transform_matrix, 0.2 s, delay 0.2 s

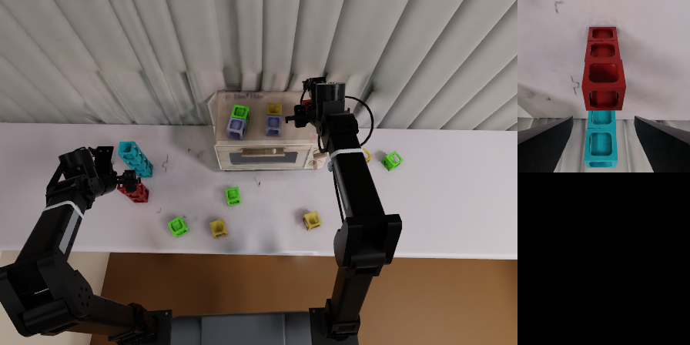R 559 -206 264, 70 8 -71, -11 99 1, 44. L 397 354 166, 51 1 -86, -1 100 0, 63. Camera 56 -47 960, 41 -1 -91, -1 -100 0
right matrix: -0.708 -0.106 0.698 0.559 -0.072 0.994 0.079 -0.206 -0.703 0.006 -0.711 0.264; gripper: 0.044
left matrix: -0.862 -0.011 0.507 0.397 -0.008 1.000 0.008 0.354 -0.507 0.003 -0.862 0.166; gripper: 0.063

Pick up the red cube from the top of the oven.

right matrix: -0.704 -0.144 0.695 0.548 -0.094 0.989 0.110 -0.202 -0.703 0.012 -0.711 0.263; gripper: 0.025
left matrix: -0.870 -0.010 0.492 0.395 -0.023 1.000 -0.020 0.349 -0.492 -0.029 -0.870 0.168; gripper: 0.084
